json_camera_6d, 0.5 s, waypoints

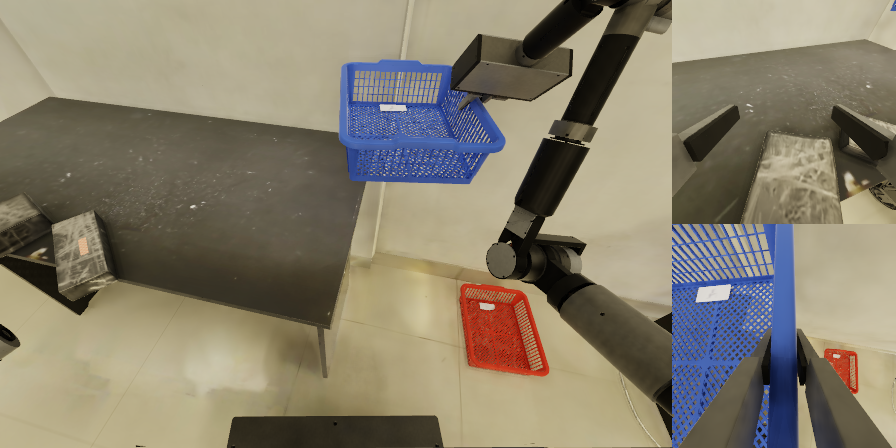R 272 -244 598, -9 7 99, 99 10 8, 14. L -686 -96 554, 43 -25 86, 87 38 -33, 82. Base. Camera 1212, 0 -67 -75
{"right": {"position": [0.272, -0.244, 0.598], "rotation": [0.097, -0.993, 0.074, 0.991, 0.103, 0.082], "gripper": 0.014}, "left": {"position": [-0.686, -0.096, 0.554], "rotation": [0.244, -0.891, -0.384, 0.867, 0.378, -0.325], "gripper": 0.082}, "base": [0.000, 0.000, 0.000]}

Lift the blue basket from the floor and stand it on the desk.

{"right": {"position": [0.262, -0.252, 0.590], "rotation": [0.078, -0.994, 0.078, 0.993, 0.085, 0.082], "gripper": 0.000}, "left": {"position": [-0.686, -0.096, 0.554], "rotation": [0.243, -0.891, -0.382, 0.867, 0.377, -0.327], "gripper": 0.082}, "base": [0.000, 0.000, 0.000]}
